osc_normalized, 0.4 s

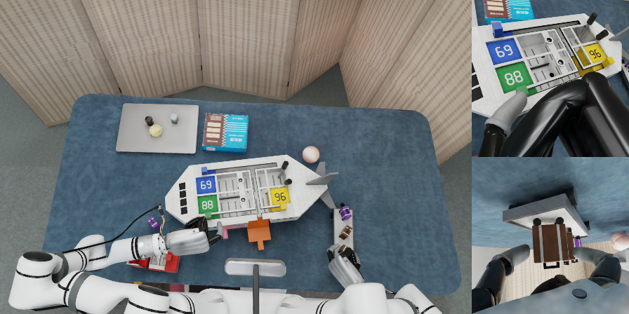R 212 -317 67, 74 -32 -59, 45 89 8, 50, tips 2 91 130, -7 135 148, -14 80 85, -30 80 74, -46 82 67. L 243 127 270, 63 -40 -67, -28 -92 28, 53, tips 10 88 132, 27 134 147, 22 86 74, 40 82 70, 57 84 61. Camera -16 50 1337, 40 0 -92, 3 -100 1

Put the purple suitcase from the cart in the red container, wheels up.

[0.004, -0.004, 0.005, 0.007, 0.002, 0.004, -0.20, 0.000, 0.000, 0.000, 0.000, 0.007, 0.000, 0.000, 0.000, 0.000, 0.000, 0.000, 0.000, 0.000, 0.000, 0.000, 0.000, 0.000, 0.000, 0.000, 0.000, 0.000, -0.23, 0.000, 0.000, 0.000, 0.000, 0.000, 0.000, 0.000, 0.000, 0.000, 0.000, 0.000, 0.000, 0.000, 0.000, 0.000]
